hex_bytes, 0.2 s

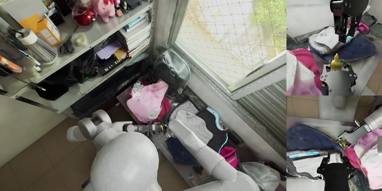R 173 1021 66, 0 100 1, -74 0 67, 37. L 140 1123 95, 94 33 6, 6 1 -100, 45. Camera 1201, 0 95 31, 100 0 0

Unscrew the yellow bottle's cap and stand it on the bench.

8259168CC8087F78267CB8027FC806800800800FFF
